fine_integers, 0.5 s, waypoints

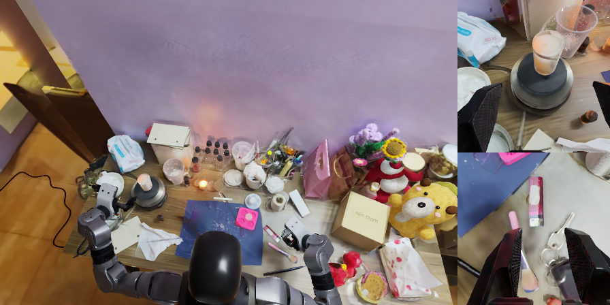R 209 -229 99, 40 41 -82, 71 -71 -1, 33. L 292 352 204, 80 -23 -55, -28 -96 -1, 76. Camera -81 -23 1080, 54 2 -84, 6 -100 1
20893,-22938,9869,-25820,-10678,-8034,3340,29247,35180,20363,26303,-3826,14201,7556

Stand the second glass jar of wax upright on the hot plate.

20905,-22944,9871,-25824,-10678,-8043,3358,29103,35064,20361,26231,-3867,14127,7598
